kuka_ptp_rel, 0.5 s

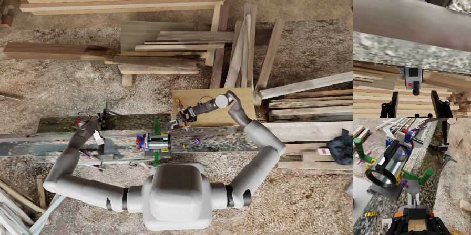R joints 73 49 -80 -87 37 -3 66, 413 -52 277, -14 78 -62, 92 33 22, 26. L joints -63 73 90 -77 73 -30 -20, 488 521 95, 48 14 -86, -28 96 0, 58. Camera 55 -8 1349, 32 0 -95, -3 -100 -1

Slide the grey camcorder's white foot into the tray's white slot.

R: PTP_REL {A1 0.02, A2 0.00, A3 -0.16, A4 -0.08, A5 -0.02, A6 -0.02, A7 -0.13}
R: GRIP(0.0)
L: PTP_REL {A1 5.10, A2 -1.36, A3 1.89, A4 1.73, A5 4.37, A6 13.07, A7 4.73}
L: GRIP(59.0)
